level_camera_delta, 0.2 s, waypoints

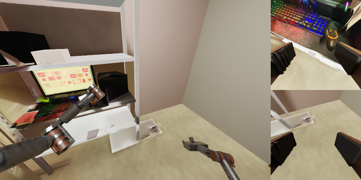R 455 804 506, -1 68 73, 100 2 0, 72. L -422 459 661, -50 72 48, 68 -1 73, 72. Base. Camera 565, -1 47 88, 100 2 0

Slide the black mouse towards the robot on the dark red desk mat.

R500499500500500500500 L501500500500501499500 B509497493
